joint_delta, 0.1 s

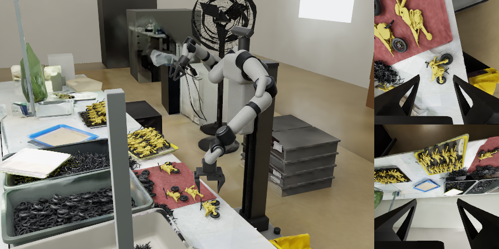R joints 48 77 111 -140 18 -67 -89, 283 -263 384, 59 -2 -81, 5 100 1, 89. L joints -34 72 -46 -72 -23 -27 -55, 384 486 81, 1 0 -100, -95 30 -1, 74. Camera 932 1692 849, -33 -88 -34, -94 35 0

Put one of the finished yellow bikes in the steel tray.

R500500500495498504502500 L525451559590445435509501
